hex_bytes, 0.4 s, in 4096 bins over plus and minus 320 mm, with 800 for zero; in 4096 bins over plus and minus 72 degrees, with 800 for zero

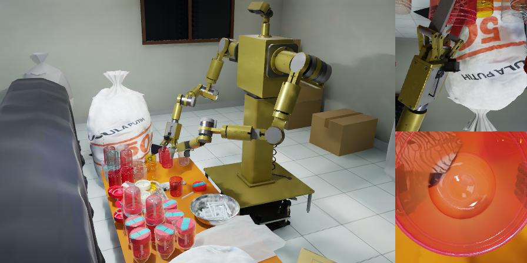R -180 846 1897, -21 89 -40, -72 14 68, 70. L -104 733 1724, -39 48 79, -90 0 -44, 81. Camera 997, 0 34 94, 100 0 0

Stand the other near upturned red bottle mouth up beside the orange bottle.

6DE92287377979C79D3E9800800800800800800014
